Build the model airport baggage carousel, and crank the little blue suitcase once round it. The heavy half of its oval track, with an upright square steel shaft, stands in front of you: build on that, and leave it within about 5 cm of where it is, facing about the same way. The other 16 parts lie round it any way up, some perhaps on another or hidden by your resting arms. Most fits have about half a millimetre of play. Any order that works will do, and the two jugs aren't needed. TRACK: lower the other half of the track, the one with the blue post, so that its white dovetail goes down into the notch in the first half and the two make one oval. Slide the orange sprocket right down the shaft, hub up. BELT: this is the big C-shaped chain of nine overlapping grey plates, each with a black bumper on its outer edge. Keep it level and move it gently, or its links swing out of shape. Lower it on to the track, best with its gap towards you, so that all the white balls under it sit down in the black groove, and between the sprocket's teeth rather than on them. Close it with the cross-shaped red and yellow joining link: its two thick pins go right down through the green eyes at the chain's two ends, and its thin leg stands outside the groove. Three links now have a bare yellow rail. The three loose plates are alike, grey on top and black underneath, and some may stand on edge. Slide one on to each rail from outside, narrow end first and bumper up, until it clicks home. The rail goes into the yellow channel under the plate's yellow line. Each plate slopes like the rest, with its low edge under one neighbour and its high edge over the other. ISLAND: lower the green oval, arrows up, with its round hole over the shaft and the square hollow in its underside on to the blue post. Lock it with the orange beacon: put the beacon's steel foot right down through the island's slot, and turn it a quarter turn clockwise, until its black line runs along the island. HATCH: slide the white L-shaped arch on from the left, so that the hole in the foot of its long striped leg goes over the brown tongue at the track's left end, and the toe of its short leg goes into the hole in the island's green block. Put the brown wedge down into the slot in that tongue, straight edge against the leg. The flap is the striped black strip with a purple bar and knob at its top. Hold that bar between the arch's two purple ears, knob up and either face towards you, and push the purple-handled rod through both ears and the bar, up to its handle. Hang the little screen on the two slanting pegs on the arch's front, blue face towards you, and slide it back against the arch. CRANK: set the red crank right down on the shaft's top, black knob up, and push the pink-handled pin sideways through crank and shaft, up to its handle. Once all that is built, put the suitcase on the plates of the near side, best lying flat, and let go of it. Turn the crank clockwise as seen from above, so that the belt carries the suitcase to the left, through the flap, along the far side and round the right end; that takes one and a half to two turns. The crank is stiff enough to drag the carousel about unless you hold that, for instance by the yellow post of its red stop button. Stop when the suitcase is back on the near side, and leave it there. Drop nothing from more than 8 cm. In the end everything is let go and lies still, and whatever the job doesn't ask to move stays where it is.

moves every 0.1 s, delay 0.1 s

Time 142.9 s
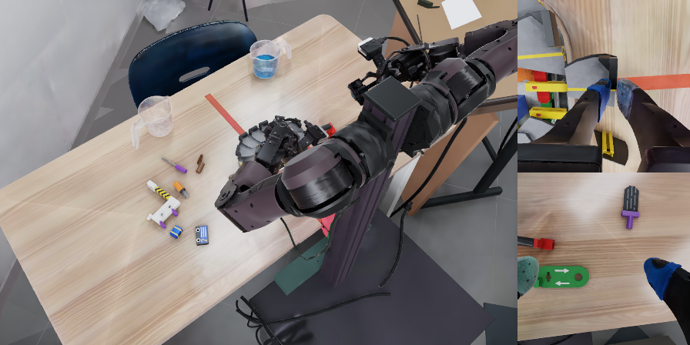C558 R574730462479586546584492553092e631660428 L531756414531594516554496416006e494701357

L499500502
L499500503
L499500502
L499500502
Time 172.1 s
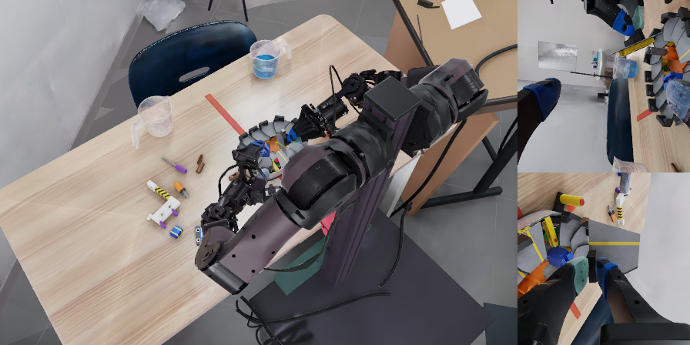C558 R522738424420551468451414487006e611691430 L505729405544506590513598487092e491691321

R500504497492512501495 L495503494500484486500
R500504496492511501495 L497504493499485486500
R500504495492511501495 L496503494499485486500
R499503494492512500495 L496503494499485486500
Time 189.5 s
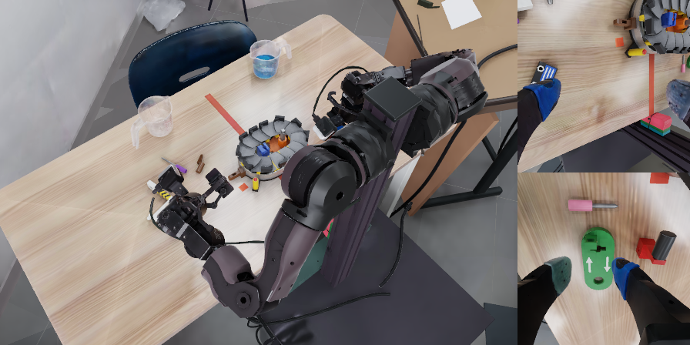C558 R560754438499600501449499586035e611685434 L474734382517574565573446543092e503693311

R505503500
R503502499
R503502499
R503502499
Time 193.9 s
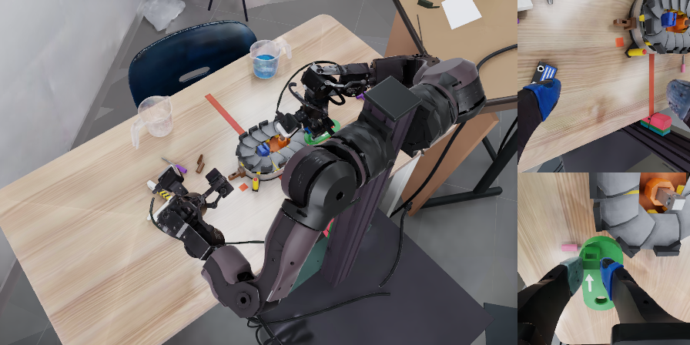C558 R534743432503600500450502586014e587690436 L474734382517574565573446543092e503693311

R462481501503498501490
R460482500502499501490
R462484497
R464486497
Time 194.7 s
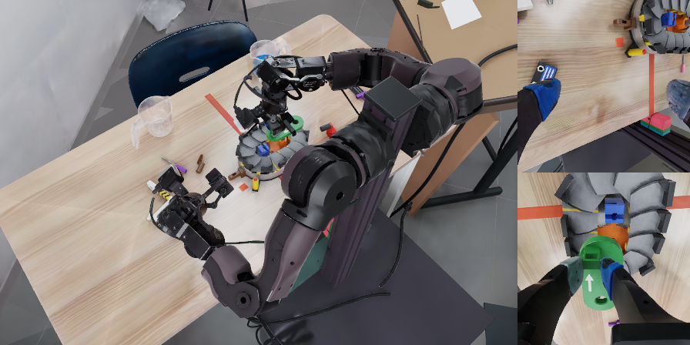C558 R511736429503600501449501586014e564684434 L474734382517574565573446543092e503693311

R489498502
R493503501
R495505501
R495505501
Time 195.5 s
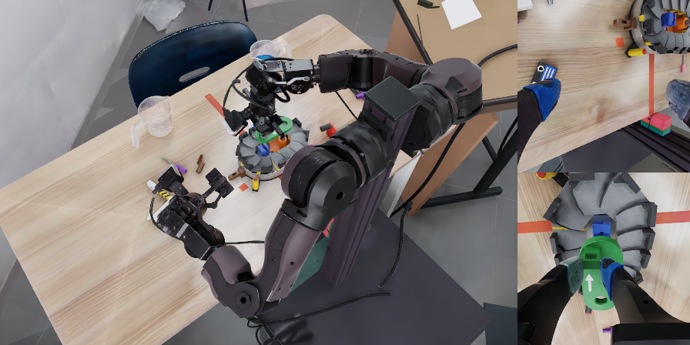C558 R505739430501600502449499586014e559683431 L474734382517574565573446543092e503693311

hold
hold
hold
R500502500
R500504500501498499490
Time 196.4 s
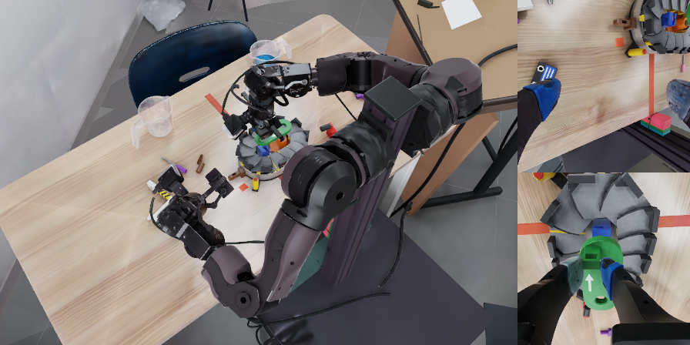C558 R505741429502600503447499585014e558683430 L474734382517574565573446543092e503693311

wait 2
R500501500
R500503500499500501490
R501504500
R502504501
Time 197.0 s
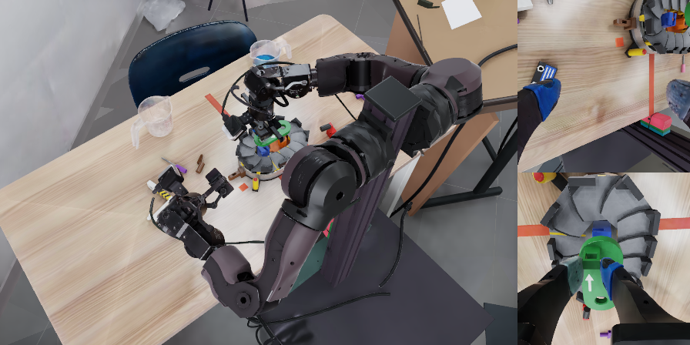C558 R505742429501600502447499585014e558684429 L474734382517574565573446543092e503693311

R501503501
R501503502
R501502502
R501502501e501506497
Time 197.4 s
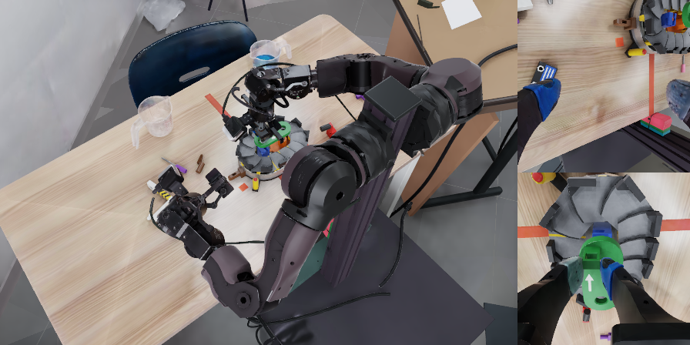C558 R505743429501600502447499585014e558684429 L474734382517574565573446543092e503693311

R501502501e501506496
R500503498
R500502499
R499501500
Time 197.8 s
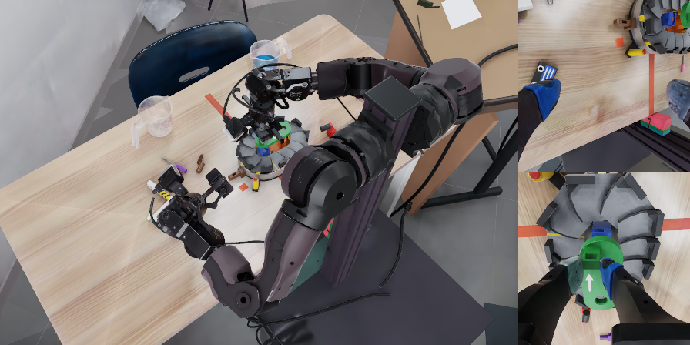C558 R506744429502600502447499585014e559686428 L474734382517574565573446543092e503693311

R499502500
R500504500
R500503500
hold
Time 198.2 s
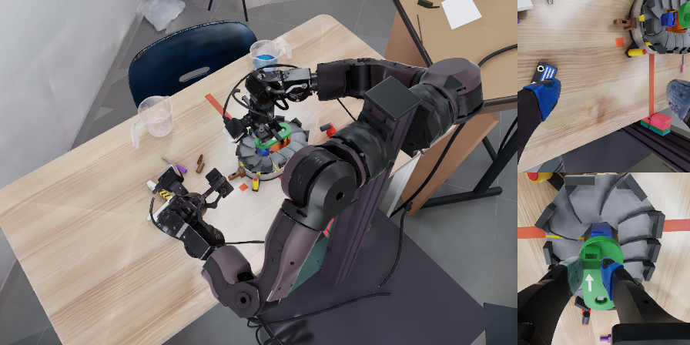C558 R505745429502600502447499585014e559686428 L474734382517574565573446543092e503693311

hold
hold
R500503500
R500507500
R500508500
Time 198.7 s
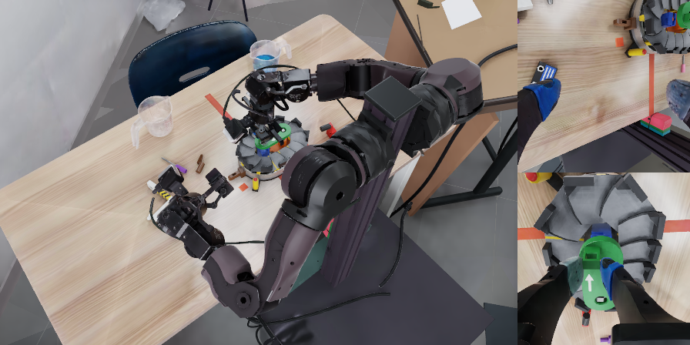C558 R505746430501600502447499585014e558686428 L474734382517574565573446543093e503693311

R500508500
R500506500
R501506500
R501507500
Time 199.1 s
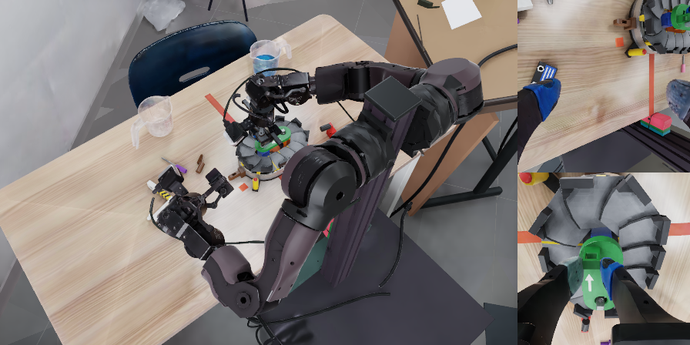C558 R505749430501600502447499585014e558687427 L474734382517574565573446543093e503693311

R500506500
R500503500
Re501505497
Re501505497
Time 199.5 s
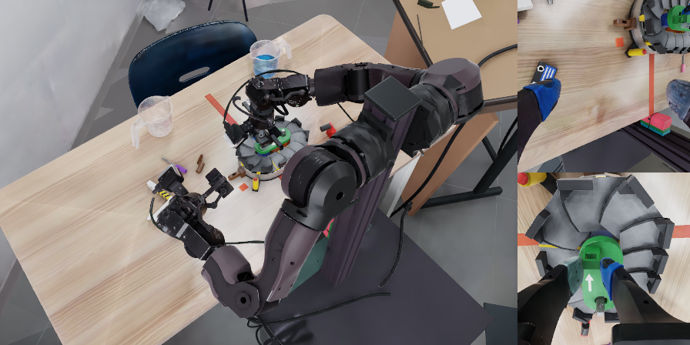C558 R505750429502600502447499585014e558687426 L474734382517574565573446543093e503693311

hold
hold
hold
R500500501
R500501500
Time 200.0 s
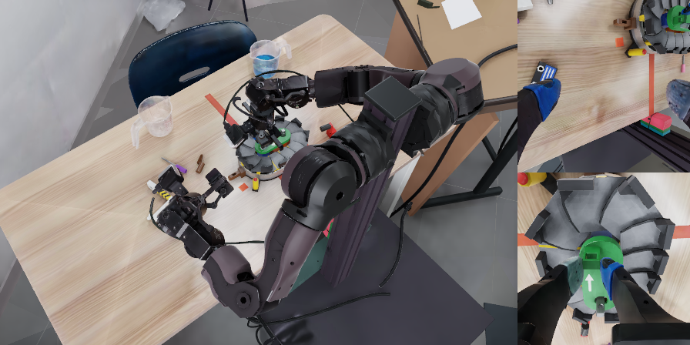C558 R505750429501600502447499585014e558688425 L474734382517574565573446543093e503693311

R500502500
R501502500
R501503500
R501503500
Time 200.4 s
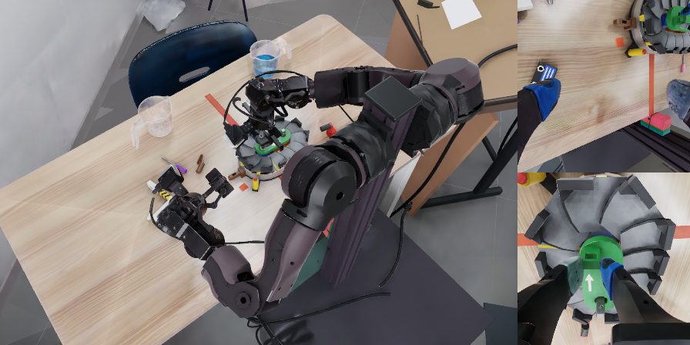C558 R505751429501600502447499585014e558689425 L474734382517574565573446543093e503693311

R501503500501501500490
R501503500
R501503500
R501504500
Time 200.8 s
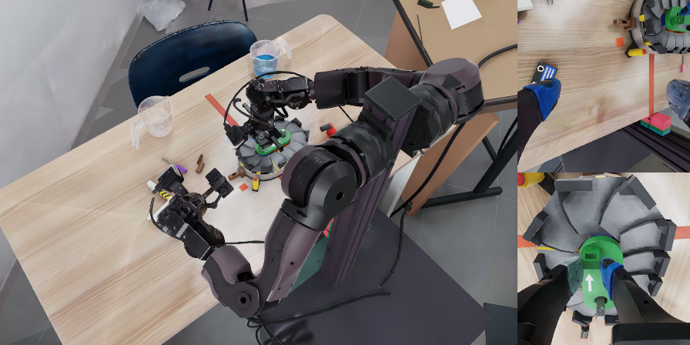C558 R505751430501600502447499585014e558689425 L474734382517574565573446543093e503693311

R501504499
R501503499
hold
hold
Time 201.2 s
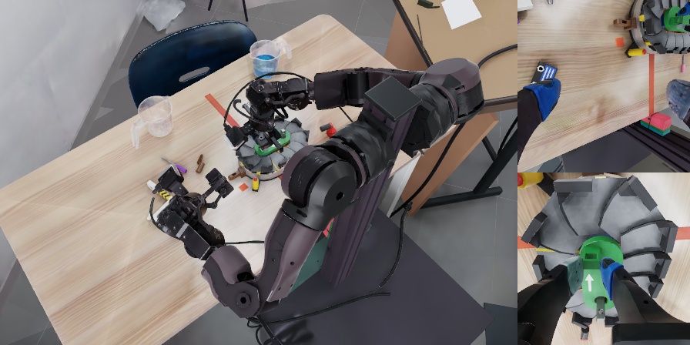C558 R505752430501600503447498585014e558689424 L474734382517574565573446543093e503693311

hold
R501502500
R501503500
R501502500
hold
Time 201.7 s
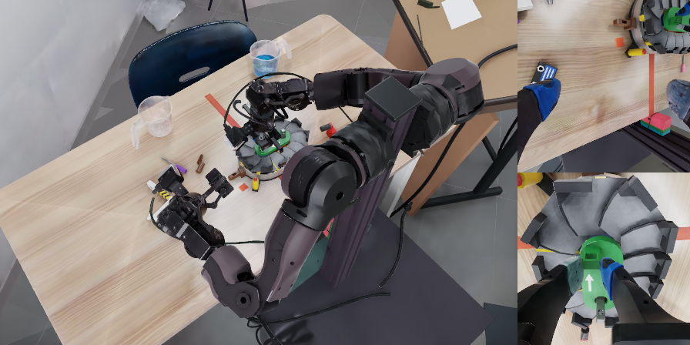C558 R505752430501600503447498585014e557689424 L474734382517574565573446543093e503693311

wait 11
R501502500499501500514
R501502500500501500512
R501501501500500499509
hold
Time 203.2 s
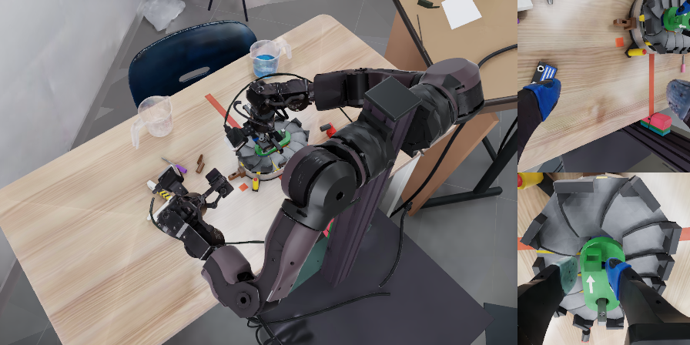C558 R506753429502600502448499585024e557689424 L474734382517574565573446543093e503693311

R499498501
R499498500
R499493500
R498488500
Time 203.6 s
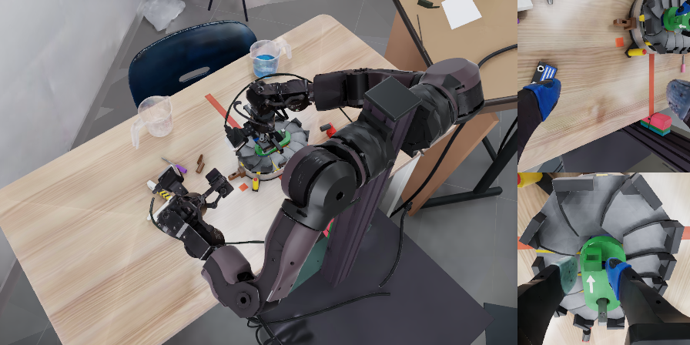C558 R506753429503600502447499585024e558689424 L474734382517574565573446543093e503693311

R497482501
R498478503
R498474503
R498471503
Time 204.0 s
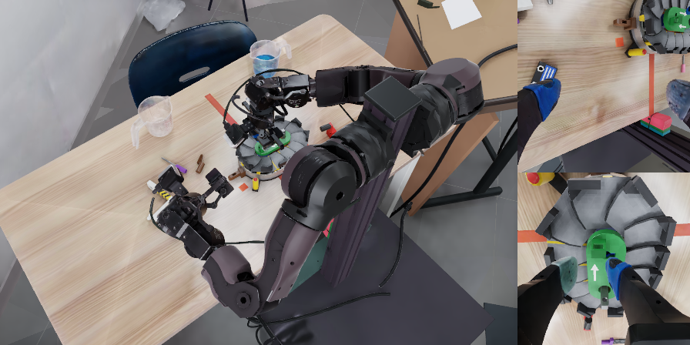C558 R506745428503600502447500585024e558688426 L474734382517574565573446543093e503693311

R498481504
R498492504
R500498503
R499498502
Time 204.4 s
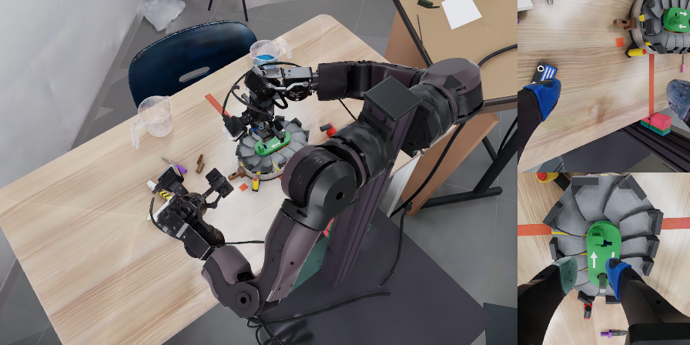C558 R505741429502600502447499585024e559687428 L474734382517574565573446543093e503693311

R499498501
R499498501
hold
hold
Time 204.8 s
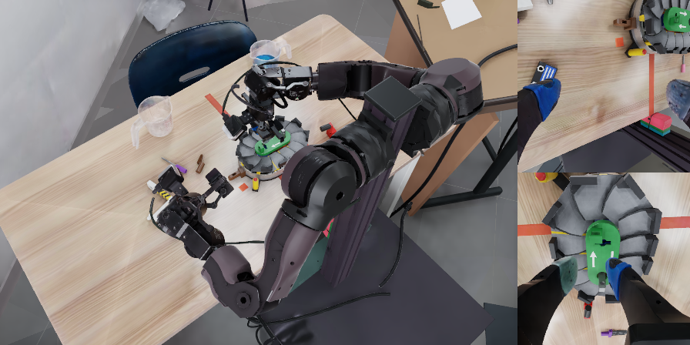C558 R505741429502600502447499585024e560687428 L474734382517574565573446543093e503693311

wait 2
R507499502498505502540 L495507505496499502460
R514499504497510504540 L490513511492497505460
R523501508496514504540 L485518517490496507460
R529503507494515504535e537504518 L482519521489496508467e490516530
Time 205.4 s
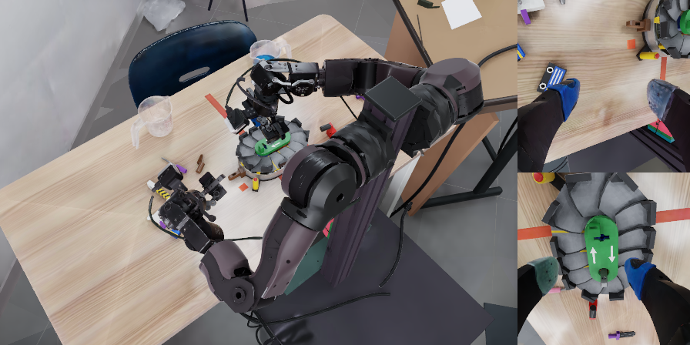C558 R508739430496600499458499591071e566688431 L471739384510582557574456551047e500695316

R530502508493516505522e541502517 L481521524488496508479e490517535
R531501511495517505508 L482519528490496508492
R531501510494517505500 L482519527489496509500
R531502508494517506500 L482520526488496509500
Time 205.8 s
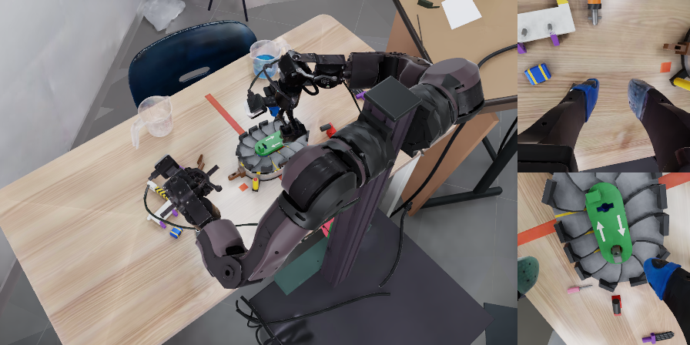C558 R519738434486599492480505598092e581689436 L463749392495592540574476563026e496700329

R531502508494517505500 L483520526488496508500
R532502507493517505500 L483519525489496507500
R531502508493517505500 L486515523491497506500
R532503508494517504500 L488512520493497506500
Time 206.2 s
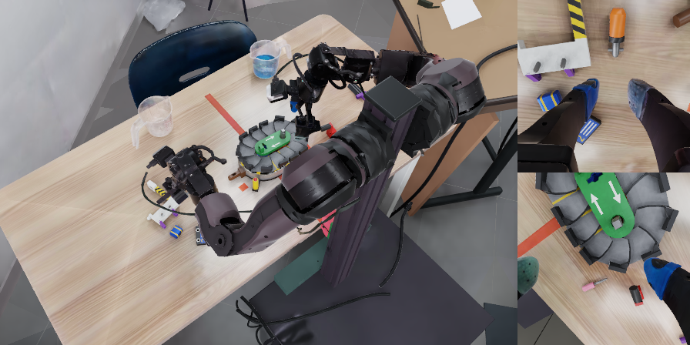C558 R529737437473596488503514599092e596689436 L456758400484596523572496570026e494702343

R532502507494517504500 L494505513496499503500
R531502506494517505500 L499501506
R532502508494518504500 L500499502
R533503507493517504500
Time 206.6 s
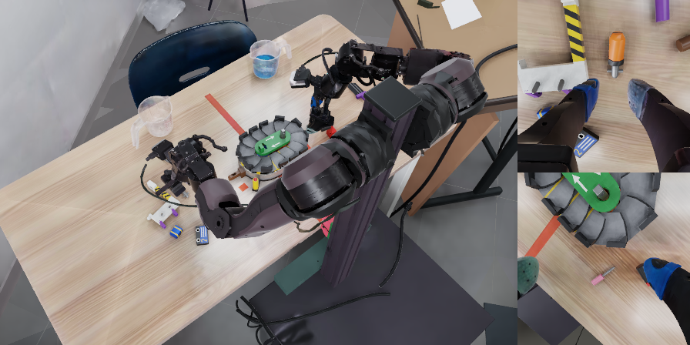C558 R539736440461591487525524594092e611685434 L454759403481596519571500571026e493701349

R533503507494517504500
R534503506494517503500
R534503506493516503500
R534503506494516503500
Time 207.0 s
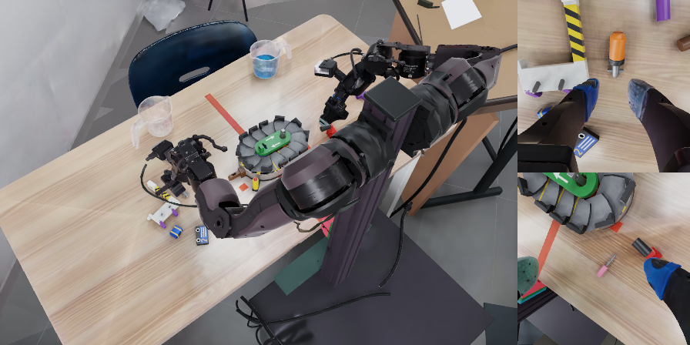C558 R549735444450586490544536582092e623679430 L454759403481596519571500571026e493701349

R534503506494517503500e526491477
R534503504493516503500e524510465
R535506500490518505500
R538508499489520505500
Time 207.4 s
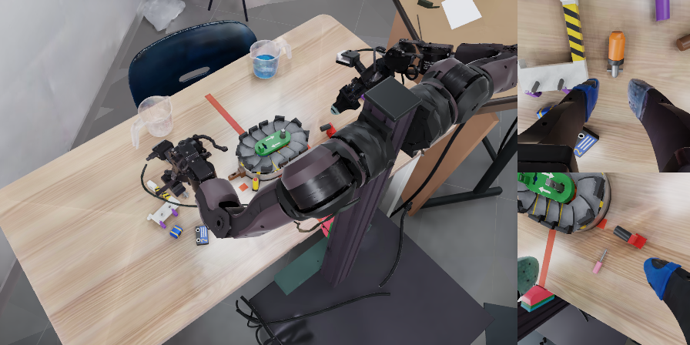C558 R557732448442581497556543572092e630676422 L454759403481596519571500570026e493701349

R535508498491517503500
R532509498492515502500e511517462
R524509496492511502500e505517468
R515505498494509504500
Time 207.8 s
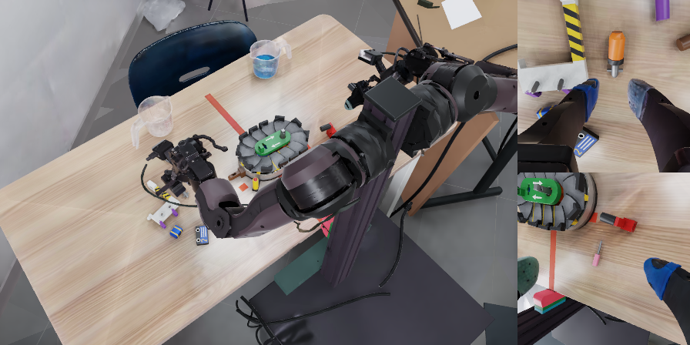C558 R567733449437578501565552555092e635682410 L454759403481596519571500570026e493701349

R512503500497508503500
R509503499498505501500e497513484
R508503498497504501500e494517484
R505500501498505503500
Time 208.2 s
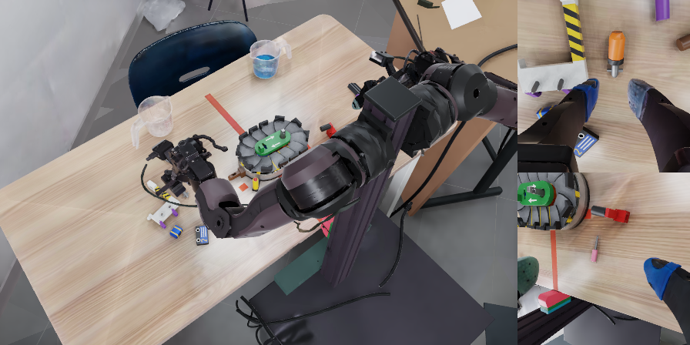C558 R571734448436577502568555548092e635685405 L454759403481596519571500570026e493701349

R506499503499505503500
R507501501498505502500e493514487
R507503499497504501500e490517486
R501501501499503502500
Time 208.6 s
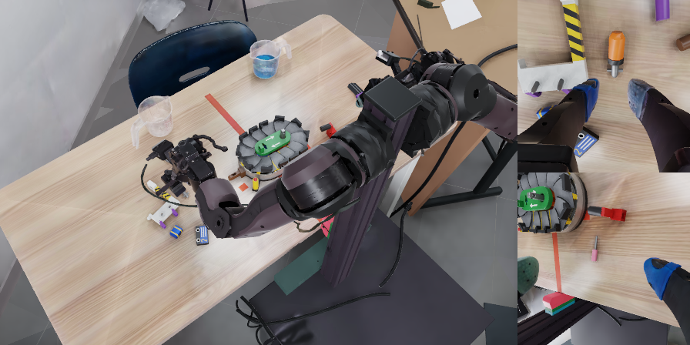C558 R573734449435576504570558543092e633689401 L454759403481596519571500570026e493701349

R499499502
hold
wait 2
L499508502
L498515505
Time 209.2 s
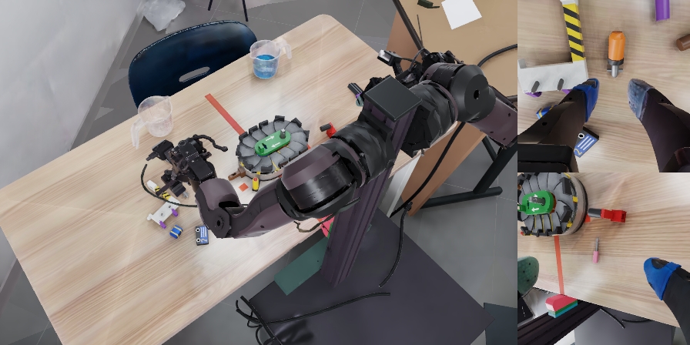C558 R573734450434575505569558542092e632691399 L454760403481596519571500571026e493701350

L499511504
L499508505499499500500
L497509504
L499510504
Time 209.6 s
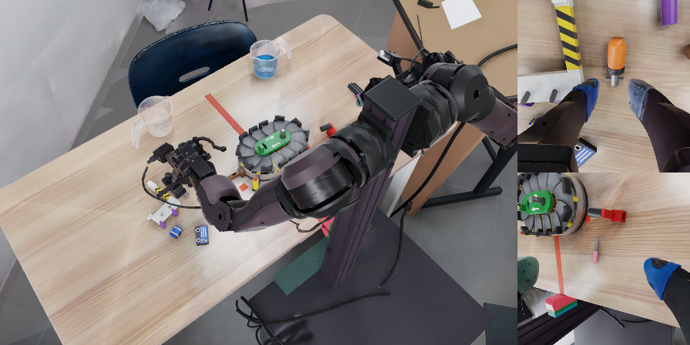C558 R573734450434575505569558543092e632691399 L454765405481597517570501571026e494702354

L499505503
L498504502
L497505503
L498507502
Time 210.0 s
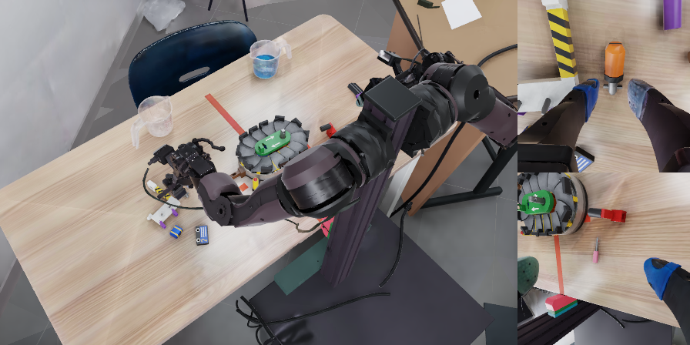C558 R573734450434575505569558543092e632691399 L453768405481597517570501571026e494701356

L499506503
L498506502
L498503502
L499500501500500500475
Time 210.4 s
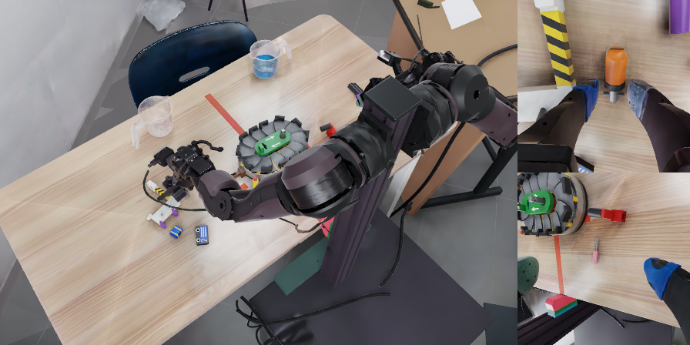C558 R573734450434575505569558543092e632691399 L453770405481597517570501571026e494701359

L499499502501501500475
L499500501501501500484
L499500500500500500484
L499500500500500500484
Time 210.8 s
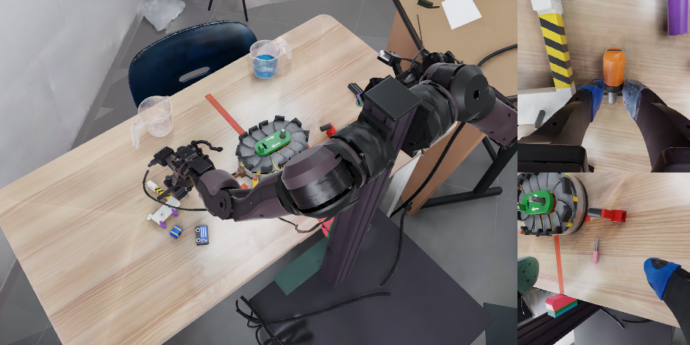C558 R573734450434575505569558543092e632691399 L453770406481597518571501571017e494701359

hold
hold
hold
hold
R490497494497501504460 L502487501
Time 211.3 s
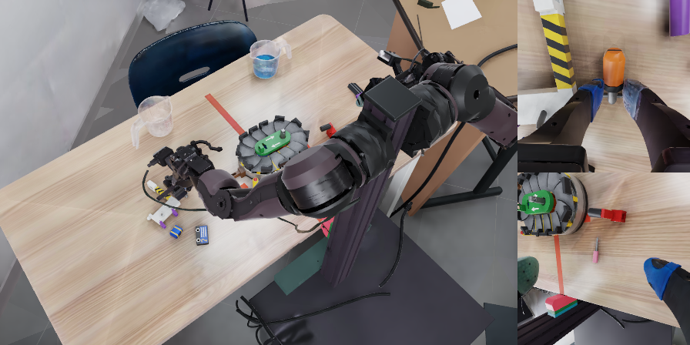C558 R573734450434575505569558543092e631692399 L453770406481597518571501571017e494701358

R479492488494502508460 L503474501501501502490
R471489482493503510460e483520487 L506476503504505507490
R467488480492503511473e478525484 L511486500504508511490
R471488486494503511486 L513496497502507508490
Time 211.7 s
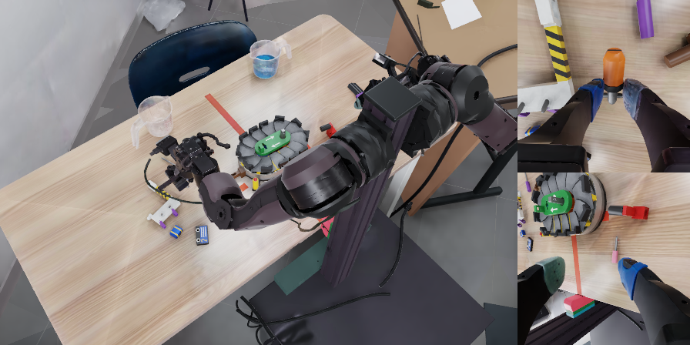C558 R564731444426568501564569534036e628696396 L456761409475594524575504566017e495702352

R472487487494502510500 L514496499503508508490
R470488483492503511500e476519485 L513492500504508511490
R473489484494502510500e472520483 L513494500503507509490
R470487485494503511500 L514495499502508509490
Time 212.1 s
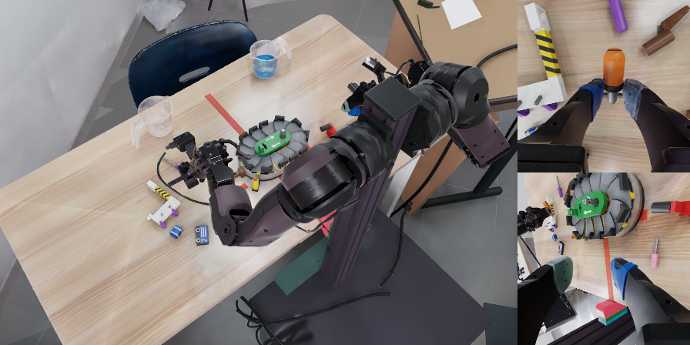C558 R554728438418558498555579525033e620702391 L462758410467589532581510557017e497705345

R468485485493504512500 L513492500503509511490
R473488484493502510500 L513494500503507509490
R473488484493502509500e470511482 L514494500503507509490
R470487483493503511500e466511479 L515491502504509512490
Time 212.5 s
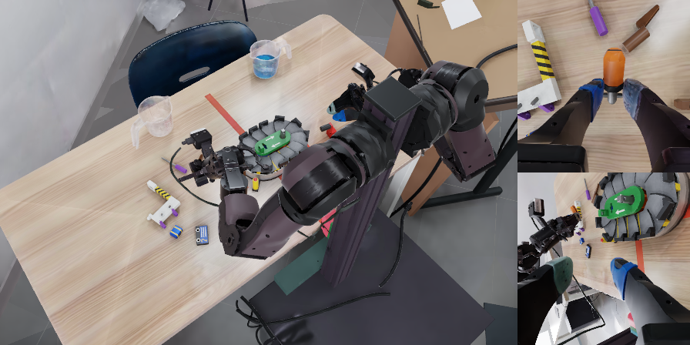C558 R545724432413548496547587516033e612707385 L467755412458581541585519548017e499706339

R473486487494504511500 L513494501503508509490
R477489487494503509500 L515494500503508509490
R477489487494502508500 L516490502505510513490
R484492490496501505500 L522489504506512514490
